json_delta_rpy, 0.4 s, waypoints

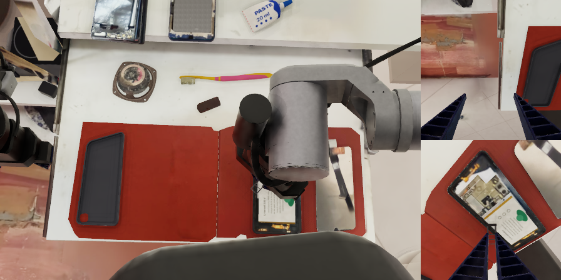R 274 -111 46, 0 0 -100, -75 -66 0, 13. L 339 282 77, 0 0 -100, -14 -99 0, 78. Camera 140 -8 833, 26 -3 -96, -11 -99 0

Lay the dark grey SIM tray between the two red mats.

{"right": {"position": {"x": 3.3, "y": 11.7, "z": 0.0}, "rotation": {"roll": 0.0, "pitch": -0.1, "yaw": 17.2}, "grip": 0.00}, "left": {"position": {"x": -0.1, "y": -0.4, "z": -1.1}, "rotation": {"roll": -0.2, "pitch": 0.2, "yaw": -0.3}, "grip": 0.76}}
